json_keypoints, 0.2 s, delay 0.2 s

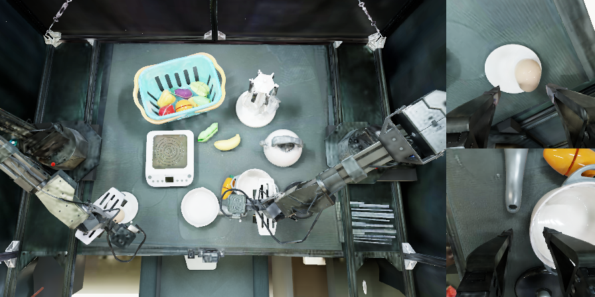R -176 -134 51, 0 21 -98, 100 -4 -1, 39. L -192 292 69, 2 2 -100, -82 57 0, 60. Camera -197 -25 908, 23 -1 -97, 0 -100 1
{"right": {"points": [-175.6, -159.3, 168.3, -205.5, -132.4, 51.4, -146.5, -134.6, 50.7]}, "left": {"points": [-193.8, 290.3, 188.6, -224.9, 315.1, 68.5, -159.0, 269.3, 68.8]}}

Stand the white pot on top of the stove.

{"right": {"points": [-173.0, -156.5, 163.9, -202.0, -130.6, 46.7, -143.6, -132.7, 46.4]}, "left": {"points": [-193.7, 290.1, 188.9, -224.9, 314.8, 68.8, -159.0, 269.1, 69.1]}}
